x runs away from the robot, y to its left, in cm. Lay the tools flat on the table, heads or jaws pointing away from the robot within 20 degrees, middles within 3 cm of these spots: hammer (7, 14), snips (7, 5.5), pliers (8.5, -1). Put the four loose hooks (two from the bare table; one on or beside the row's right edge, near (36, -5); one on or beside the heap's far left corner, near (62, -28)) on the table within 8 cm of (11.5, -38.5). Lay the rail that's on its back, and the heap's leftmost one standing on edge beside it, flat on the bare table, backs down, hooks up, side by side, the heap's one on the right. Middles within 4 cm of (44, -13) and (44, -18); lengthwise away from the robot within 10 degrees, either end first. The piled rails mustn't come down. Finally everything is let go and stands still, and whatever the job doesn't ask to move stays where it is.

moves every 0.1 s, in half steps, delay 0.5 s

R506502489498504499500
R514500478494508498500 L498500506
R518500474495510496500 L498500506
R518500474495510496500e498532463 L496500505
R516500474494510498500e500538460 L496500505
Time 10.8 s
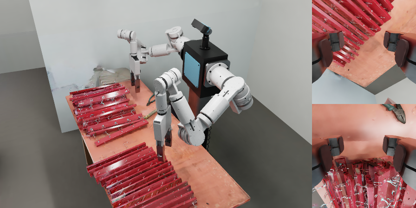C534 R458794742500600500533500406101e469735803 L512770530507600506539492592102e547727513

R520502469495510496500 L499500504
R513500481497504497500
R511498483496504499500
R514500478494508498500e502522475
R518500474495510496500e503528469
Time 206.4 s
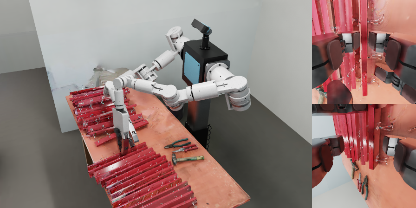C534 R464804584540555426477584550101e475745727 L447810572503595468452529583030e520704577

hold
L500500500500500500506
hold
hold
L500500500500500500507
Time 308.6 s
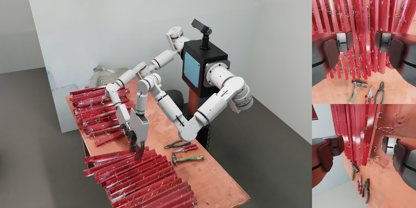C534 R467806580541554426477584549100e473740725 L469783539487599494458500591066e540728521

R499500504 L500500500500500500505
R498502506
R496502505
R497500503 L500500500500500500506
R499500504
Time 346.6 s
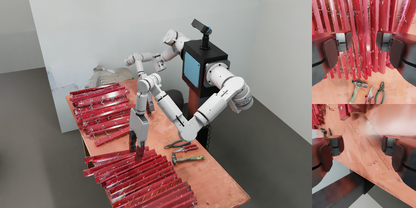C534 R489808679524570433480571567100e502762818 L469783539487599494458500591066e540728521

hold
hold
L500500500500500500505
hold
hold
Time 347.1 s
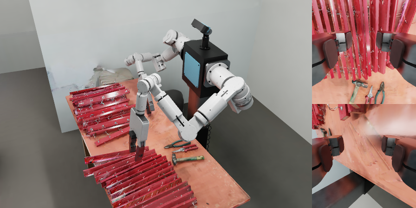C534 R489808679524570433480571567100e502762818 L469783539487599494458500591067e540728521

L500500500500500500506
hold
hold
L500500500500500500506
hold
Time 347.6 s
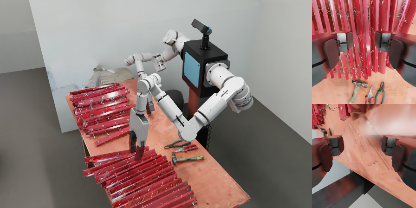C534 R489808679524570433480571567100e502762818 L469783539487599494458500591065e540728521

hold
hold
hold
hold
hold
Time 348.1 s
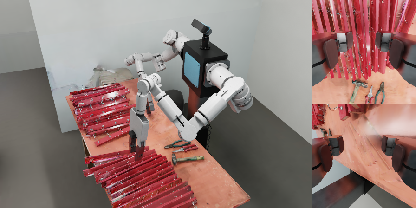C534 R489808679524570433480571567100e502762818 L469783539487599494458500591065e540728521

hold
L500500500500500500505
hold
hold
L500500500500500500506
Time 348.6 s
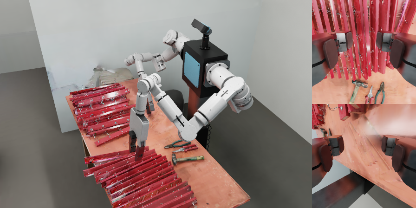C534 R489808679524570433480571567100e502762818 L469783539487599494458500591065e540728521

hold
hold
hold
hold
L500500500500500500505
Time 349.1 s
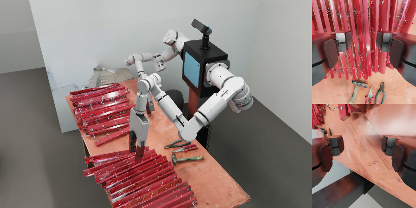C534 R489808679524570433480571567100e502762818 L469783539487599494458500591066e540728521

hold
hold
L500500500500500500506
hold
hold
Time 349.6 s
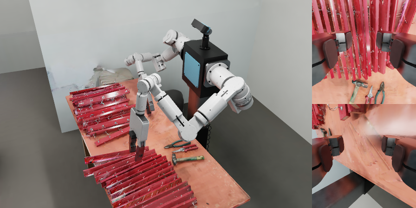C534 R489808679524570433480571567100e502762818 L469783539487599494458500591067e540728521

L500500500500500500506
hold
hold
hold
hold
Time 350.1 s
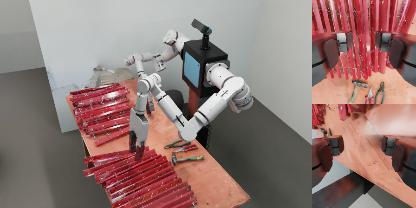C534 R489808679524570433480571567100e502762818 L469783539487599494458500591065e540728521

hold
hold
hold
L500500500500500500506
hold
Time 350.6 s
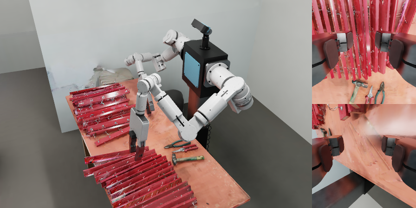C534 R489808679524570433480571567100e502762818 L469783539487599494458500591065e540728521

hold
L500500500500500500505
hold
hold
hold
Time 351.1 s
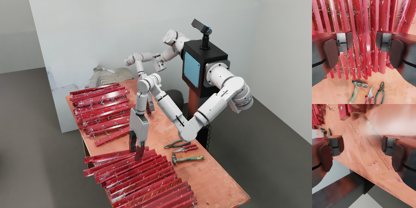C534 R489808679524570433480571567100e502762818 L469783539487599494458500591064e540728521

hold
hold
hold
hold
L500500500500500500506
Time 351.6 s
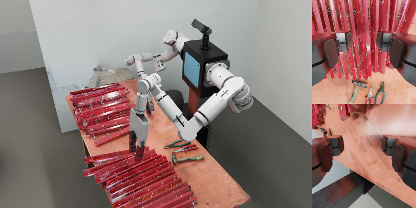C534 R489808679524570433480571567100e502762818 L469783539487599494458500591065e540728521

hold
hold
L500500500500500500506
hold
hold
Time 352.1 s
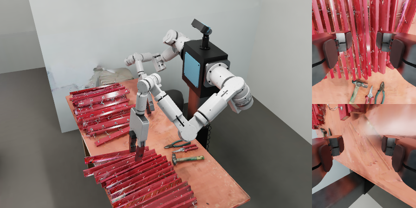C534 R489808679524570433480571567100e502762818 L469783539487599494458500591067e540728521

hold
hold
hold
hold
hold
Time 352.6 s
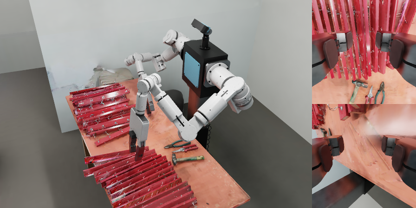C534 R489808679524570433480571567100e502762818 L469783539487599494458500591067e540728521

L500500500500500500505
hold
hold
L500500500500500500506
hold
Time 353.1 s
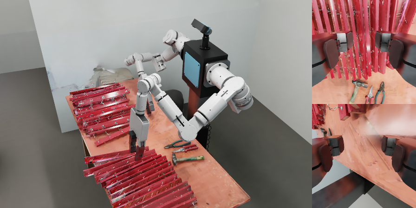C534 R489808679524570433480571567100e502762818 L469783539487599494458500591066e540728521

hold
L500500500500500500505
hold
hold
hold
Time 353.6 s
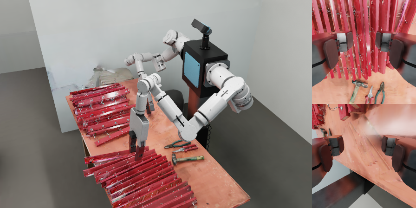C534 R489808679524570433480571567100e502762818 L469783539487599494458500591064e540728521

hold
L500500500500500500505
hold
hold
L500500500500500500507
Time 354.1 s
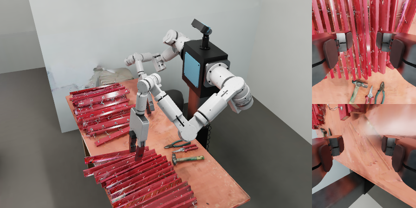C534 R489808679524570433480571567100e502762818 L469783539487599494458500591065e540728521

hold
hold
hold
hold
hold
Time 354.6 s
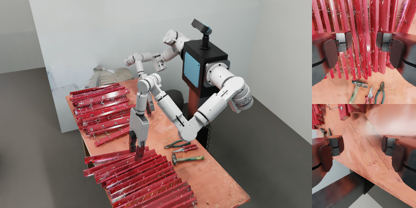C534 R489808679524570433480571567100e502762818 L469783539487599494458500591067e540728521

hold
hold
L500500500500500500505
hold
hold
